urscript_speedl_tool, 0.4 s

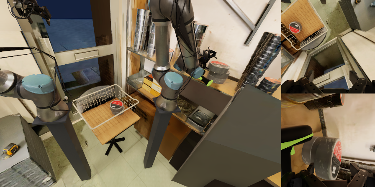R 598 324 875, 89 40 23, 37 -91 17, 88. L -603 162 835, -11 89 44, -98 -3 -20, 88. Camera 482, 6 61 79, 100 -10 0

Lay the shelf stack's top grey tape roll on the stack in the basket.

speedl(in_tool([-0.001, -0.013, 0.004, -0.01, -0.01, 0.03]), a=5) # right
rq_move(0) # right
speedl(in_tool([0.000, 0.000, 0.000, 0.00, 0.00, 0.00]), a=5) # left
rq_move(0) # left
